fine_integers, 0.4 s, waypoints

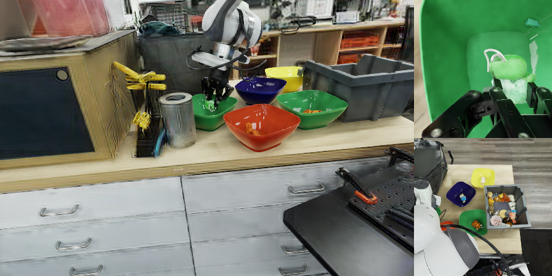R 671 227 71, 3 31 -95, 88 44 17, 30. Camera -97 576 402, 81 -33 -49, -42 -91 -7
67125,22707,7143,-15358,-25519,-4255,2998

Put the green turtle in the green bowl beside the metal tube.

68082,23970,4965,-15562,-25234,-4777,56
